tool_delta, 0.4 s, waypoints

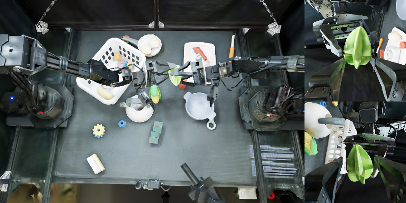R 78 715 336, -96 25 -11, -25 -97 -1, 61. L 67 713 365, 99 7 15, -7 100 0, 45. Camera 925, -1 95 32, 100 1 0

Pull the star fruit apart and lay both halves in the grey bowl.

R500501500499500499459 L500500500500500500455
